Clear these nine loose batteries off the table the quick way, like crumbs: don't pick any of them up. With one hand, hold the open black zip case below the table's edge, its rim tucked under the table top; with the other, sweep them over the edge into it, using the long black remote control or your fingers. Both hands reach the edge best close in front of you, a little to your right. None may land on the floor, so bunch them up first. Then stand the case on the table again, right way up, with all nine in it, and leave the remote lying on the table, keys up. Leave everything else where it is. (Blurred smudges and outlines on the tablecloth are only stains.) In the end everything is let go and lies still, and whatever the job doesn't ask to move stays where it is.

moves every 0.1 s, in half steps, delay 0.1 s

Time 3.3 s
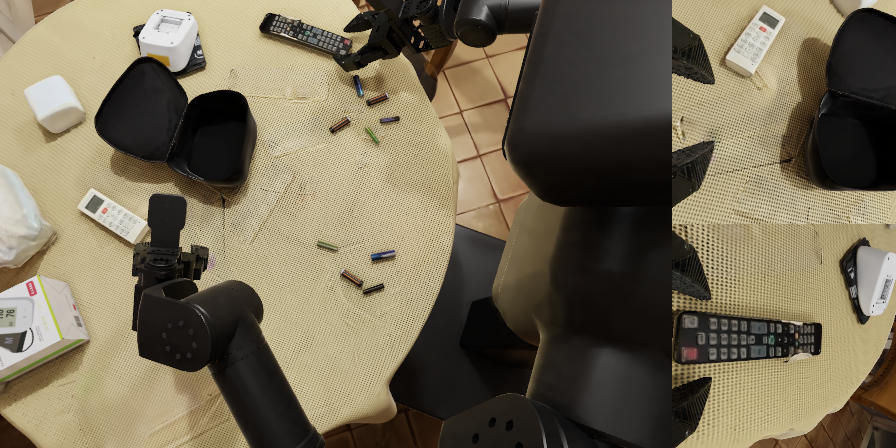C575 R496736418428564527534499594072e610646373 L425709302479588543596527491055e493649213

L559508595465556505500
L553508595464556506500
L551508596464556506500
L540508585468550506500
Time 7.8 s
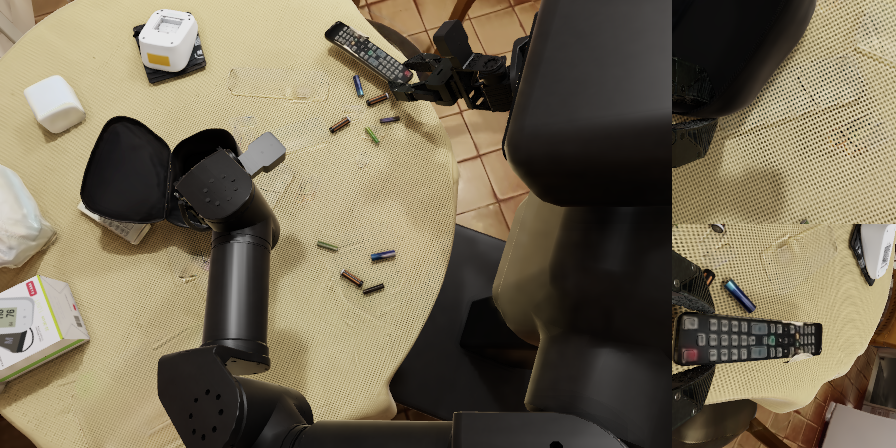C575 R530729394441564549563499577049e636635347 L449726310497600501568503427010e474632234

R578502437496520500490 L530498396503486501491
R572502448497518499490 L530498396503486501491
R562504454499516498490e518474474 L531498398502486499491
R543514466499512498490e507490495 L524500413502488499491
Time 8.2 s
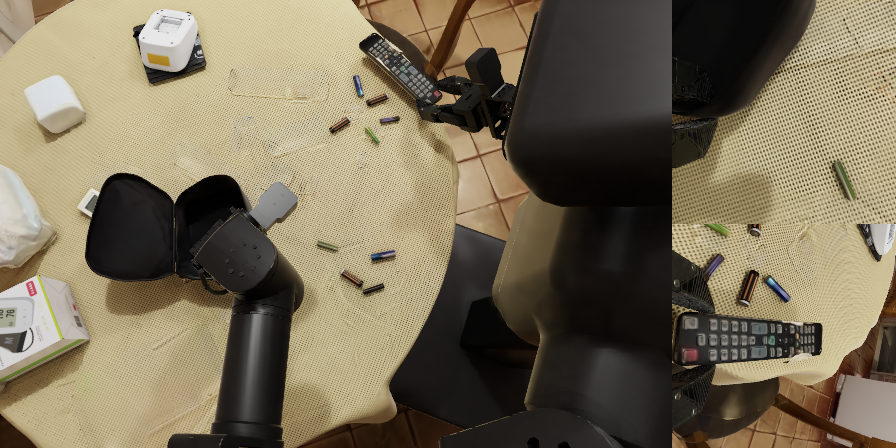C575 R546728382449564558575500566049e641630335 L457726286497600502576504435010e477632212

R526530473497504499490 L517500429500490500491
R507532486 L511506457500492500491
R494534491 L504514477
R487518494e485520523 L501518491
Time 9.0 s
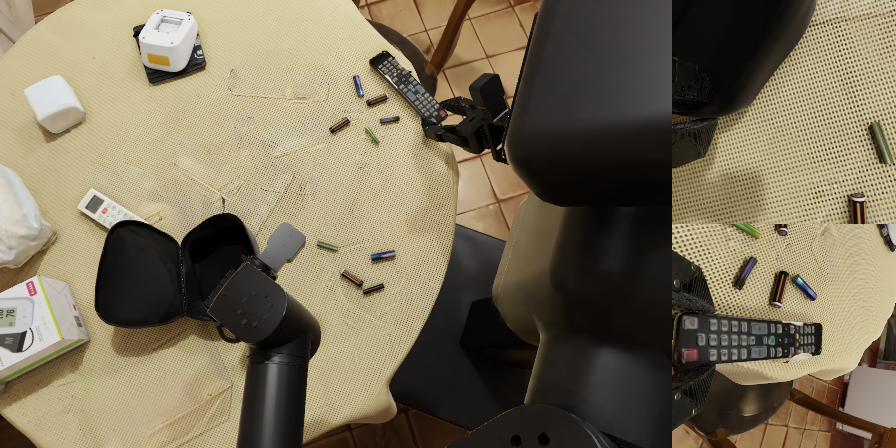C575 R547736377451565558576500565049e640633337 L459730275497600501579504439010e481632202

hold
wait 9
R494498496500502500490 L497500503502500499533
R488498492500504500490 L497500503502500499533
R473500474500508500490 L498492501500498500527
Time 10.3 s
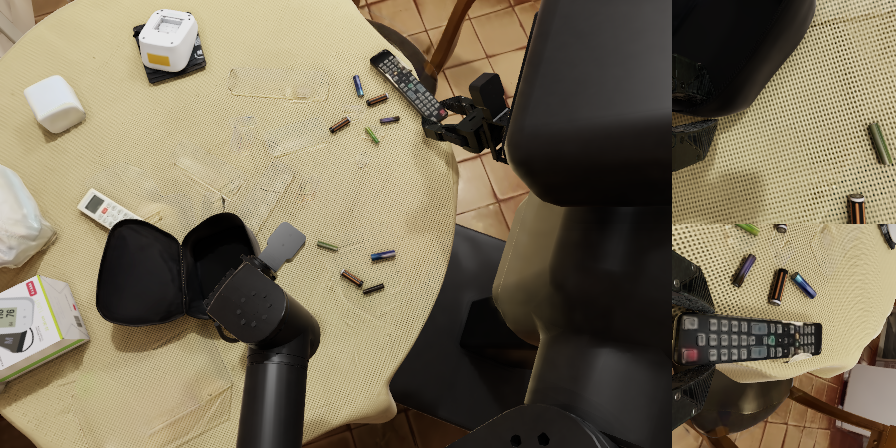C575 R547736377452565559577500564049e639634337 L459730275497600502579504439022e481632202

R460500464500510500490e475530491 L498480501501498502511
R446498455499510503490e468538495 L496456501
R439498453499510503490 L496438501
R437500454499508503490 L486428514501504502500
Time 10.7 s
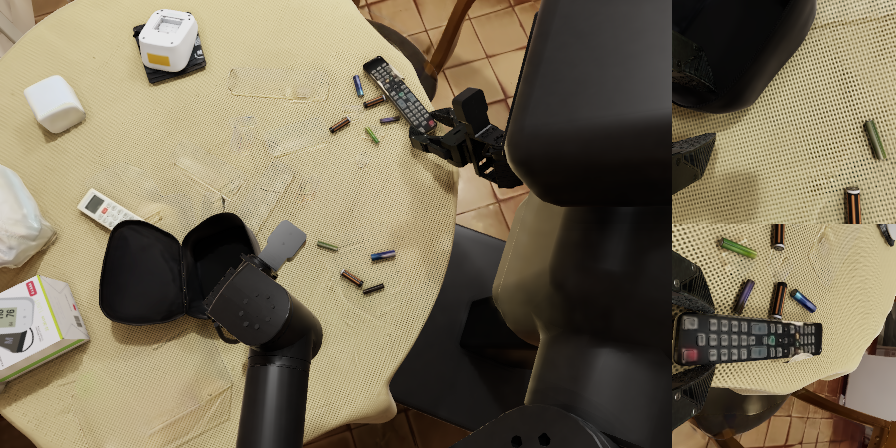C575 R540736370457565563582499558049e634640335 L460725274497600501580503440040e480630201

R435500455499506503490e455542496 L480426521500506500500
R436500458e454540514 L454452548500512500500
R428498460 L434480573500518500500
R430498459498490501490 L425492583499520498500
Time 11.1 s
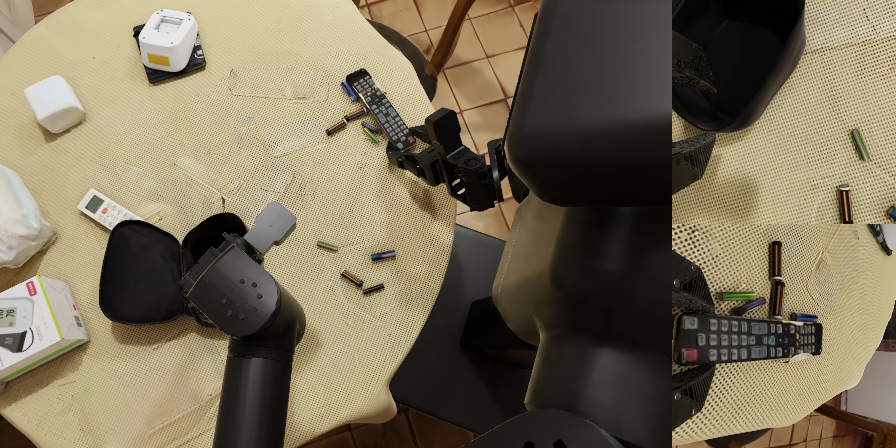C575 R528736362459564565584499554049e626647333 L455714281498600501575502434040e476626205

R432498458498486501490e462528524 L425494581497518499500
R434498459501480502490e465524542 L423492582497518499500
R431498463501470502490 L426494581497520499500
R444498468500470500490 L438494565497516499500
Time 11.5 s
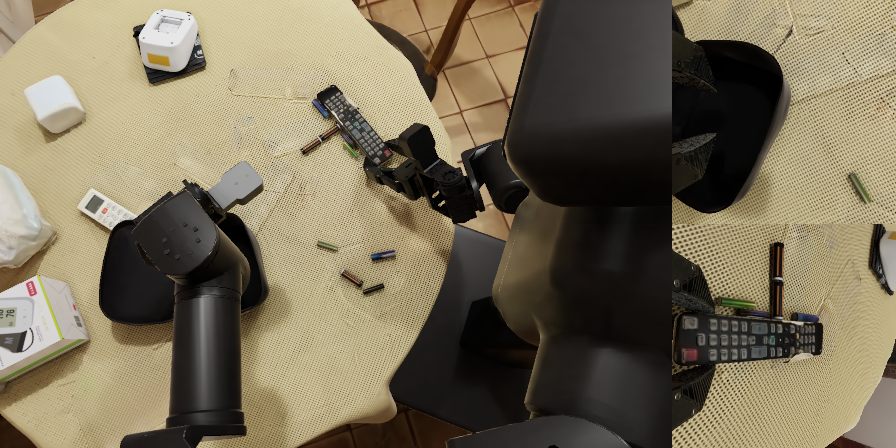C575 R515736354452565559577500564049e619652337 L441714298500600499564499423040e470625222

R456498475500472500490 L450496552497512499500
R471498481500480500490 L466500533497508499500
R483498490500488500490 L478500520
R493498492e494502517 L490500506
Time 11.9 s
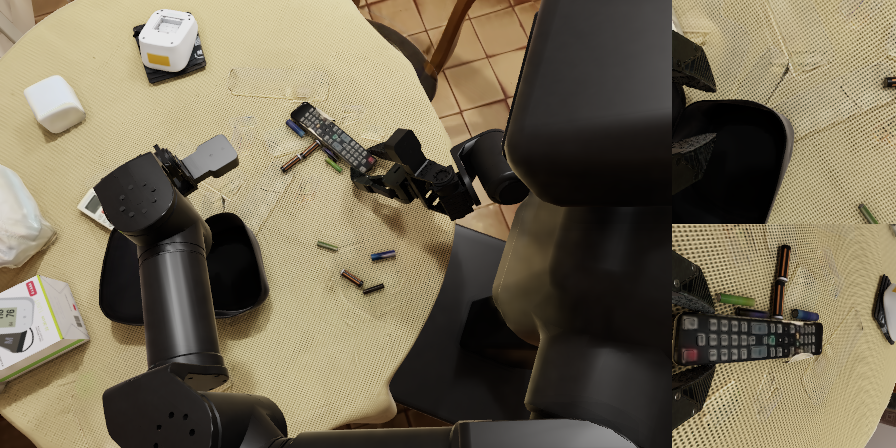C575 R507736349443565550566499575049e616653343 L432713308501600498558498418040e469623235

R496498495e494502513
R497498497
hold
hold
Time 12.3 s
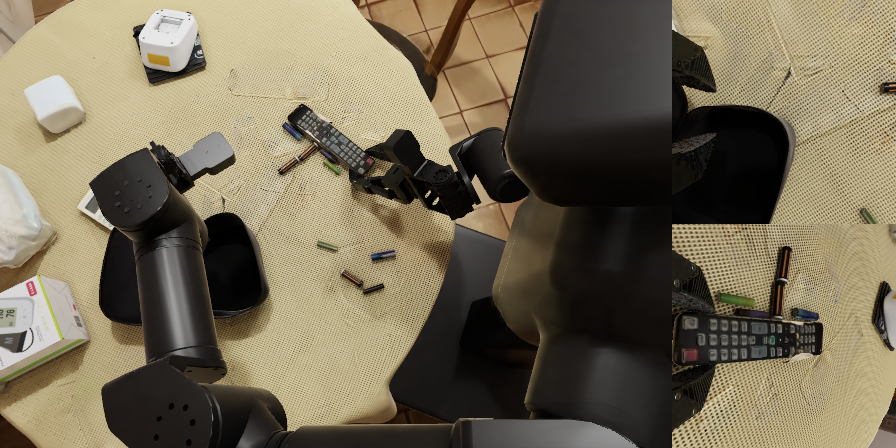C575 R507736349442565549564500577049e616654345 L431713309501600498558498418040e469623237

hold
L501512502500500500493
L500522504500498500493
L502540506500494500495
L502552506500494500500
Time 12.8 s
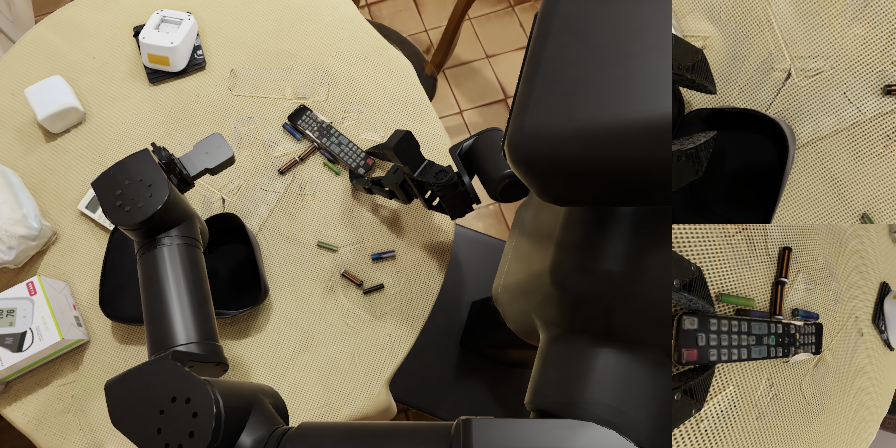C575 R507736349442565549564500577049e616654345 L431716309501600498559498419036e469623239

L504558500
L503558497
L503546497
L503534497
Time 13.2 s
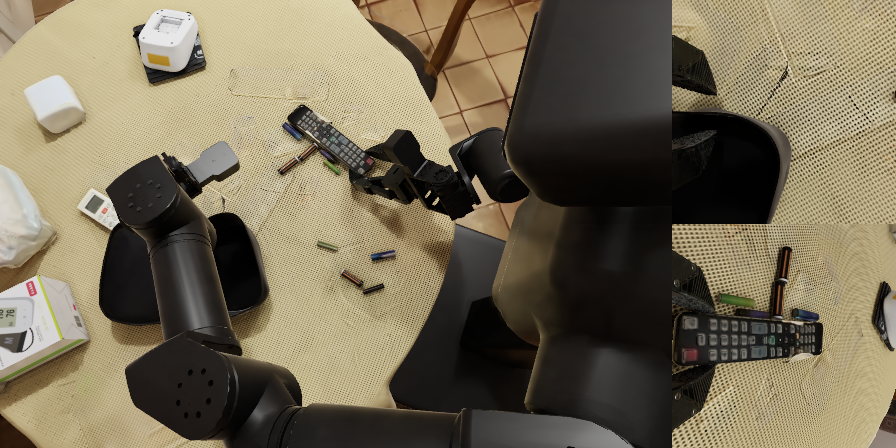C575 R507736349442565549564500577049e616654345 L431728310501600498560498420035e472627244

L502518499
L503508497
hold
hold
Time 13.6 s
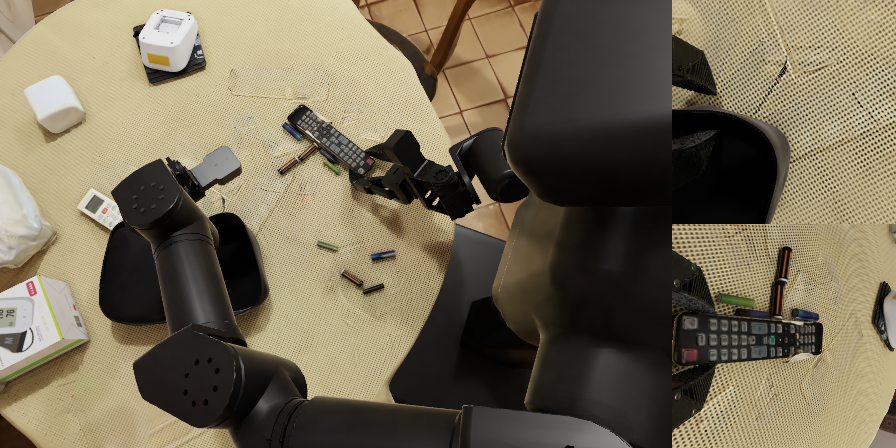C575 R507736349442565549564500577049e616654345 L431730310501600498560498420035e473628245

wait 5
L500500500500500500465
L500500500500500500465
L500500500500500500475
L500500500500500500493
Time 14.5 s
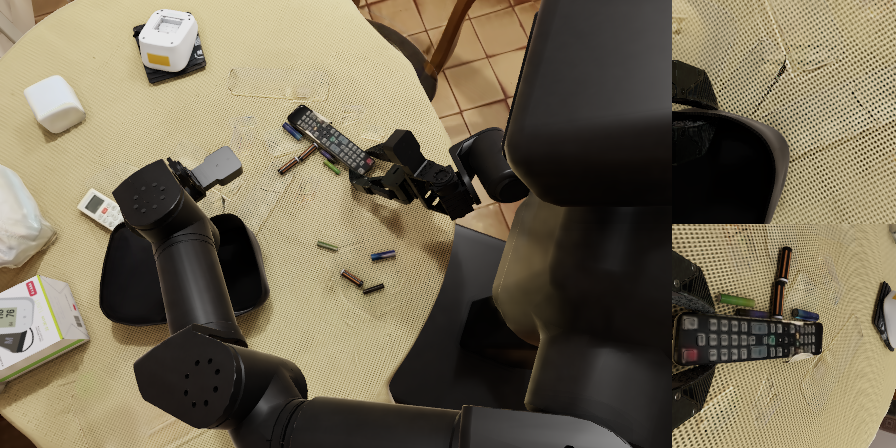C575 R507736349442565549564500577049e616654345 L431730310501600498560498420006e473629245

hold
hold
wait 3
R504498505
R508496510
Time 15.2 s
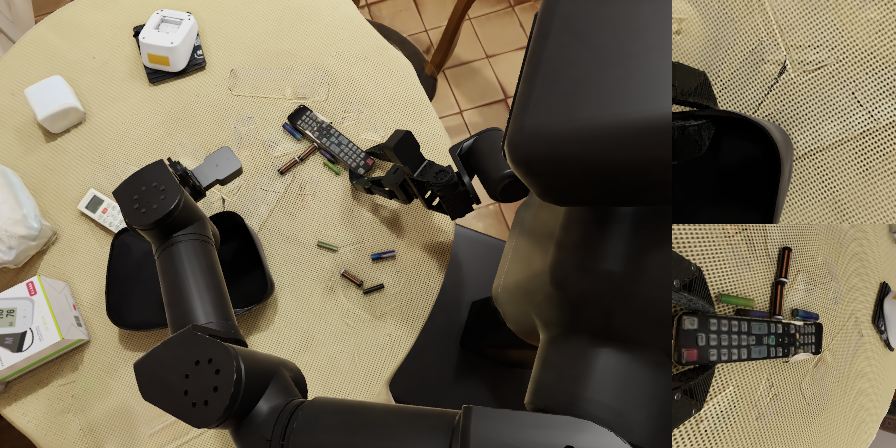C575 R507736349442565549564500577049e616653346 L431730310501600498560498420004e473628245

R510480509 L500488500
R507462506500498500490 L500478500
R504466499501486502490 L509464484500494500496
R504480494502474499490 L517452467503486501496
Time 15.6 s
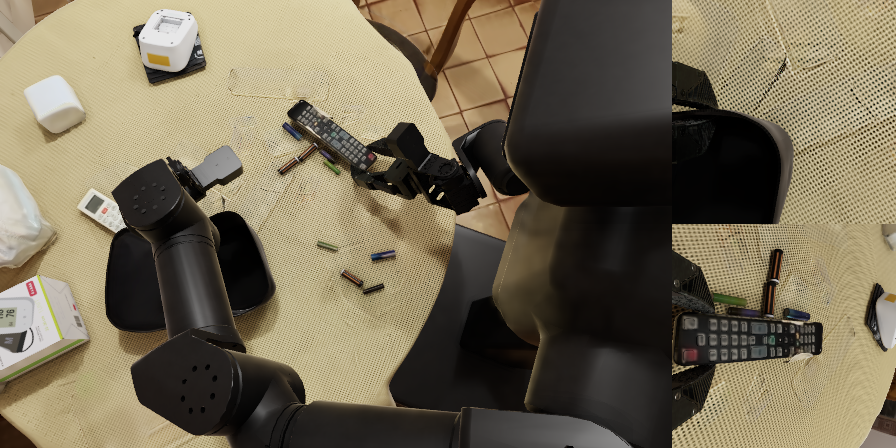C575 R507730349439564546561501579049e618651350 L433727307501600497562497421004e472628239

R506494489501466497490 L538466438504476500496
R502498488500464500490 L556486413504468500496
R505502491502464499490 L570500395504464499496
R506502489502464499490 L574498393504464500496
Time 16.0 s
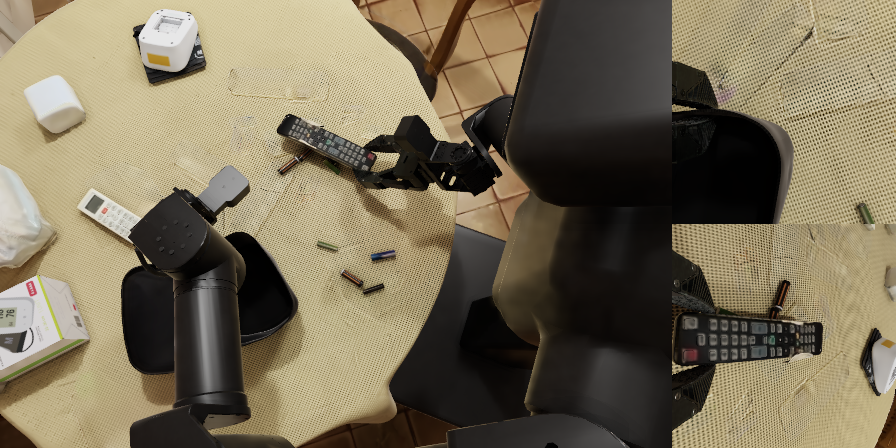C575 R507729346429565529538500592049e620645362 L442723289501600499578498438004e474629219

R505500490502464499490 L573498392504462500496
R501500491502464499490 L573498392504462499496
R499500492502462499490 L576498393504458499496
R501498491502462499490 L579498396504456500496e572510405
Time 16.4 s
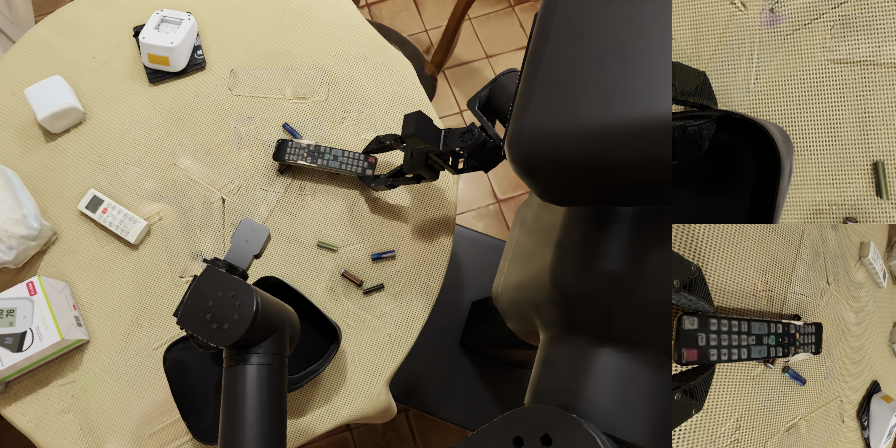C575 R507729343425565512516500599049e620640372 L455723269500600501591500460004e482630199

R502498493503464501490 L590498402504454500496e585514411
R500498494503464501490 L598500405506452498496
R500502494502464499490 L607500413506448498496
R499502496503464501490 L608500414504442499496
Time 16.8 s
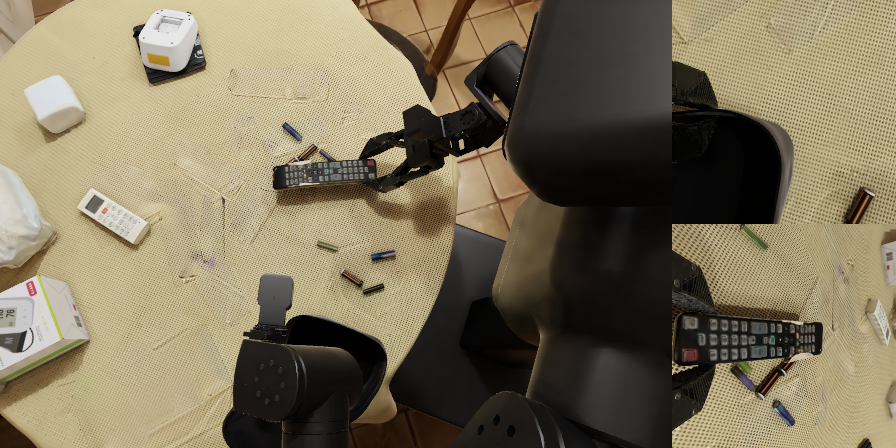C575 R507729339425565488484501599049e616635382 L475723246498600504600502499004e503634181

R500502496503464501490 L621502424509442496496
R498500501502480499490 L578502452501460497496e675560502
R496500501503482501490 L592502444497454497496e708558532
R500500489500470500490 L618500445499438498496e747544555
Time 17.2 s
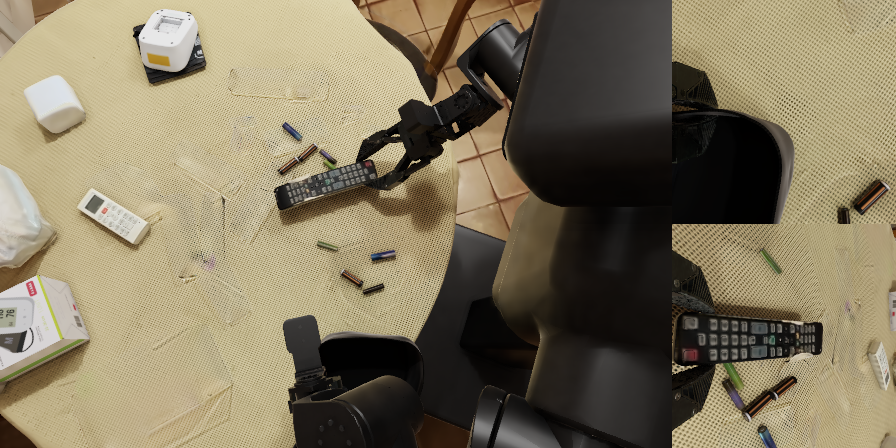C575 R508729337428565475467500594049e613632387 L487723238496600507597502522004e530639176

R500502494500466500490 L661502434502422495496e798510574
R496506500503470501490 L679502425502412493496e819462606
R496514500503476501490 L668504430500422489496e770414628
R496522500501486502490 L628498443500434496496
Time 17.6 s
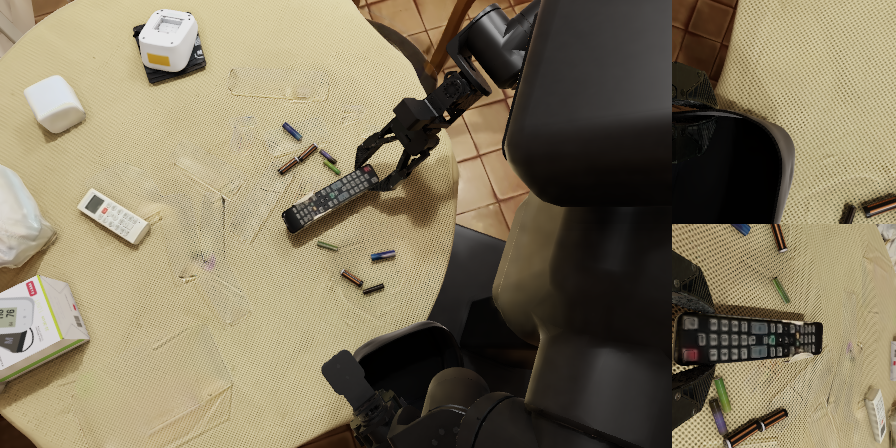C575 R508730335436565459446500584049e609631390 L512723229493599508576500564004e575639190

R494530502 L619496449501436497496
R497528499 L604496448499446498496e570368498
R497520499 L592492449497454499496e544364465
R497508497 L574490454496462500496e529382465
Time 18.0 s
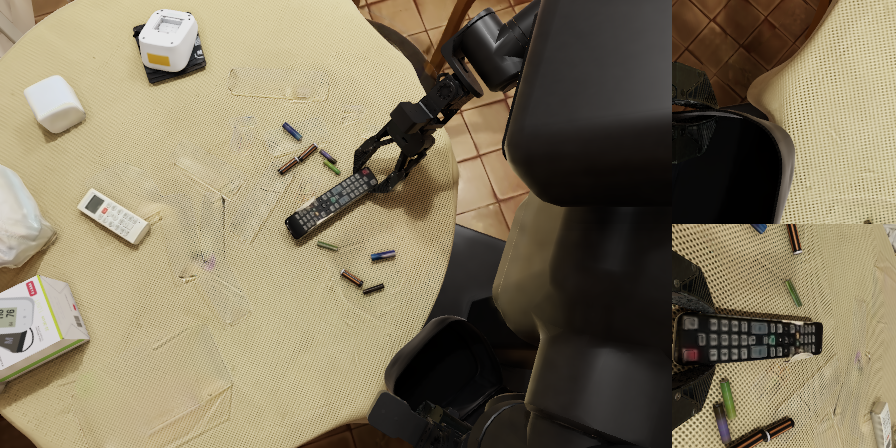C575 R508736335437565457443499582049e607634389 L533724224492599509547496588004e601618203

L559490458496468500496e519404473
L535490463496482500496e511440485
L514496469493496498496
L498500490
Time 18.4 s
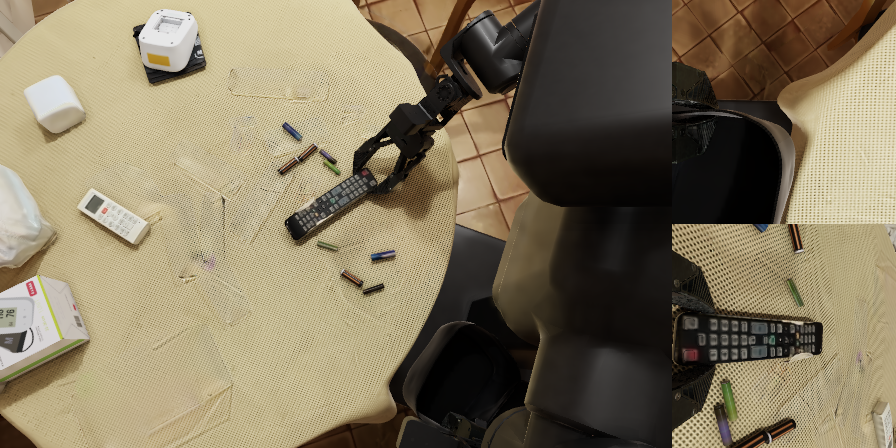C575 R508736335437565457443500582049e607635388 L541722219492599507535497594004e604605200

L496500495
L495500498
L495500498
L497500497
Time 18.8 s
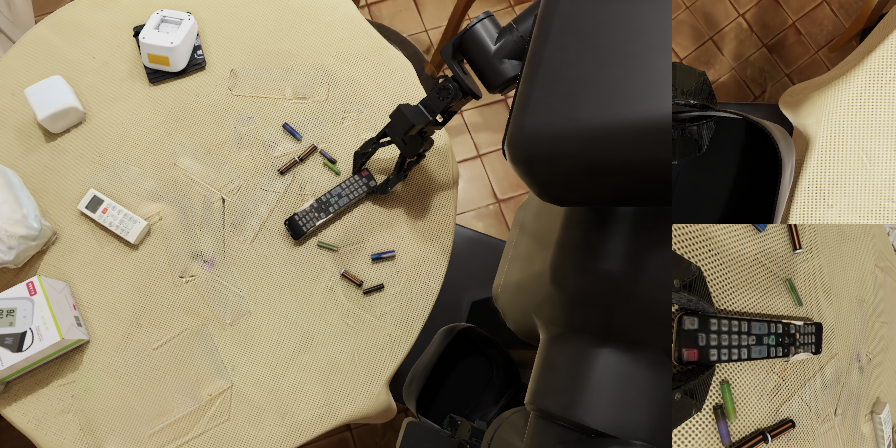C575 R508736335437565457443500582049e607635388 L541723219491599506535497594004e604606200

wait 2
R505500496 L503510501
R507500491 L503520503
R519502477499506498490 L512548515499504498496e482524477
R527500466499508498490 L518568523497506499496e473538470
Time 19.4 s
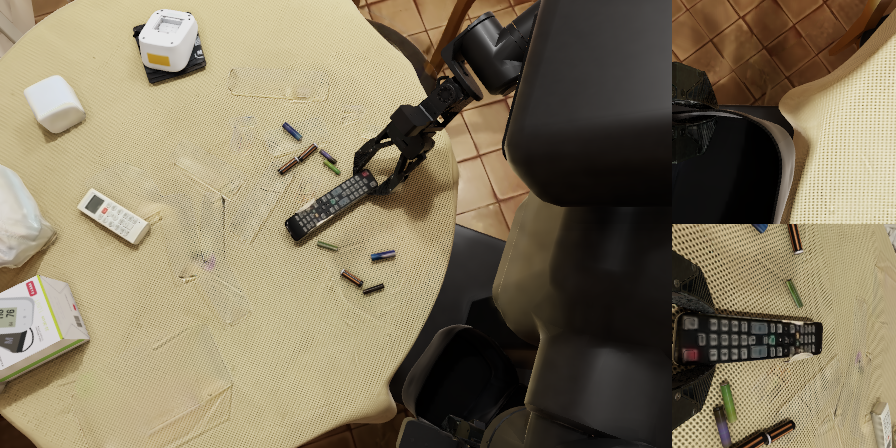C575 R508736334436565458444499583049e608635387 L541726218491599504535499594004e603608200

R538500449497508499490 L517584521
R540502443497510499490 L513592521
R542502438497508499490 L504594511
R542500438499506498490 L501594508e457562478
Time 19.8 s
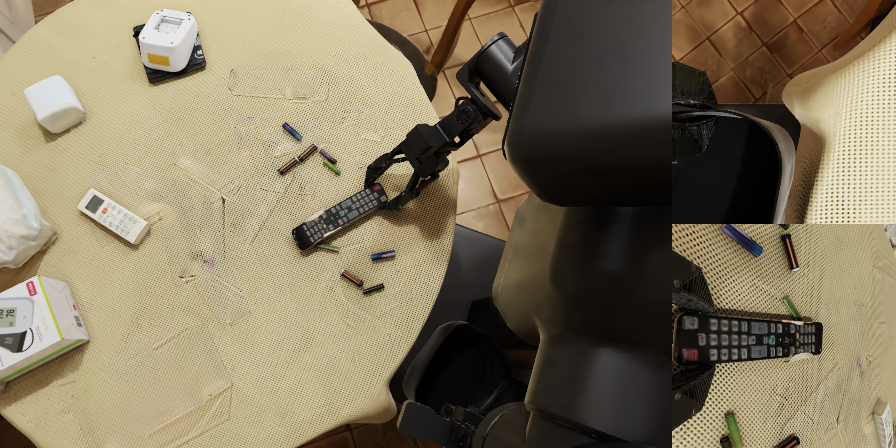C575 R514736325433564462450499586049e612636384 L543743221491600503536500593004e598617197

R540500439499506498490 L500594506e450560472
R538500438497506499490 L500596504
R537502436 L500590511
R537500436 L498580512e455554496
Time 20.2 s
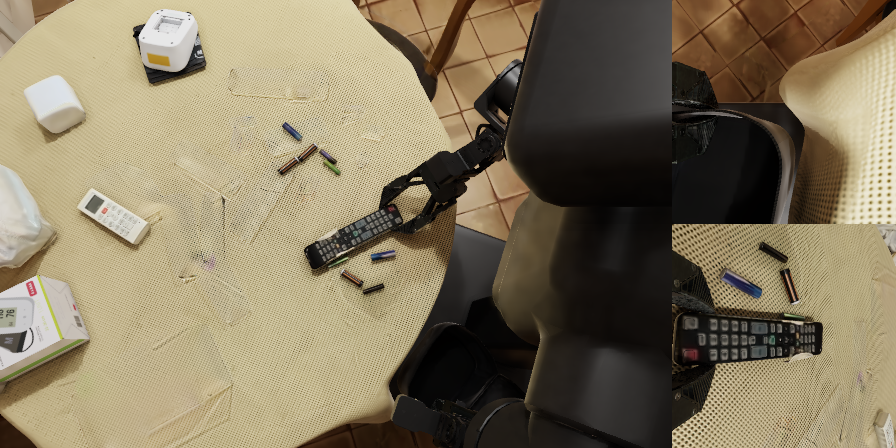C575 R521736314432564465454498589049e616638379 L543762221491600503536500593004e590629195

R536500439 L488552520e457542489
R533500437499496498490 L479526523
R532500438499494498490 L471510535
R532500440497492499490 L473504534
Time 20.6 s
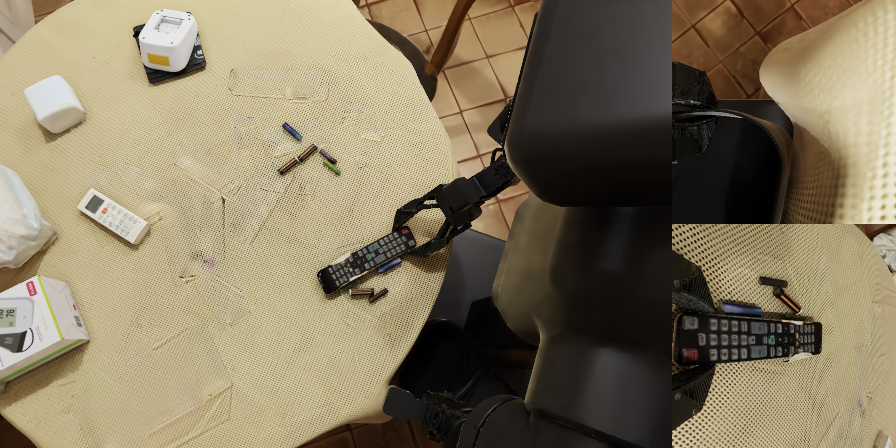C575 R528736301433564464452498587049e618640374 L539771224491600503537500593004e583637195

R531500447497490499490 L472500537e471524497
R527502455499490498490 L470500538500498500496e467524492
R518502469499492498490 L473500530
R512500480499494498490 L481500529
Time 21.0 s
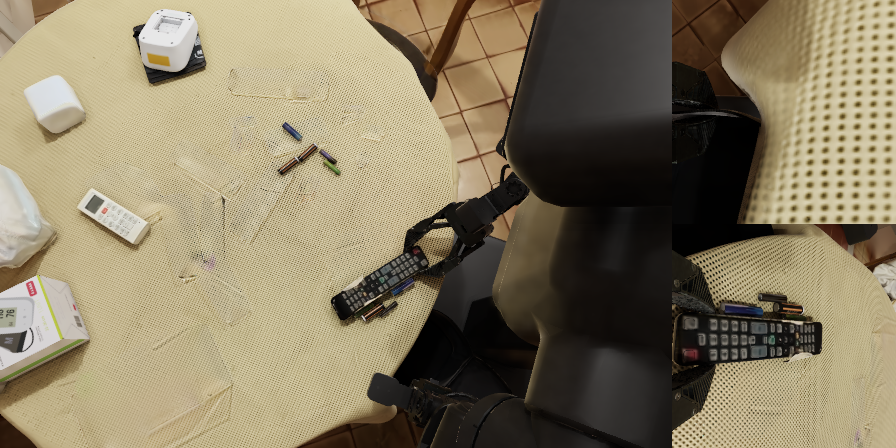C575 R532736292435564459446499584049e619641372 L534771230491600502535501594004e579641195

R504500494 L491500516
R503498497 L498500512e491502495
L505500507e493500492
L503500503
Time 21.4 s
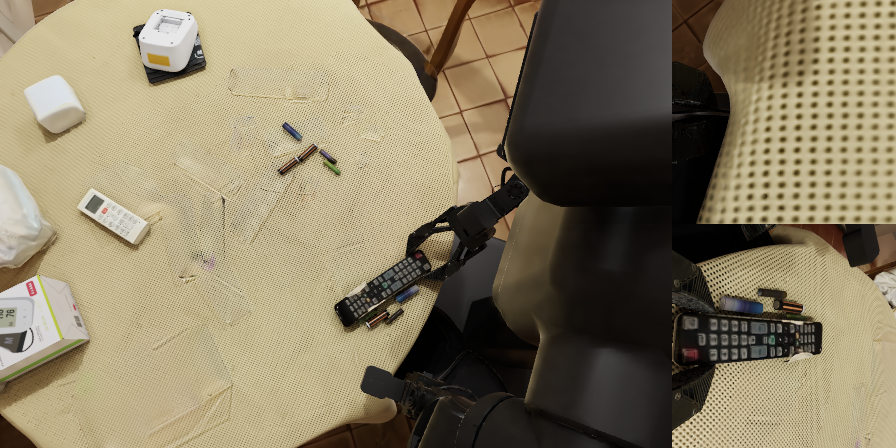C575 R533736291436565458445500584049e619641372 L531771232491600503535501594004e577643195

L504500505
L504500505
L503500503
hold
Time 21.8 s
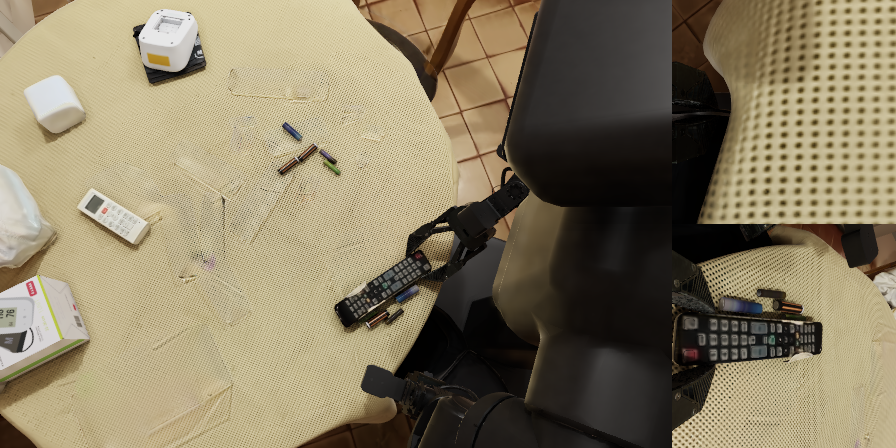C575 R533736291436565458445500583049e619641372 L532771233492600503536500593004e577643195

hold
hold
R505500491500496500490 L504498499
R508500482500492500490 L506494500
R515500468500486500490 L508490499499500498496
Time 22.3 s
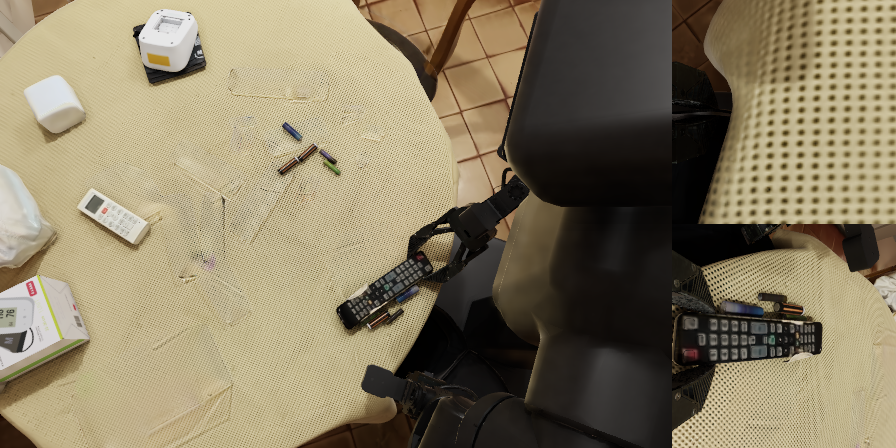C575 R534736290437565457443500582049e618641372 L532771233491600503536500593004e576643195

R519500460500480500490 L508490499e491494482
R522500457500476500490 L504494499e487496479
R519500460500474500490
R519498462498472501490
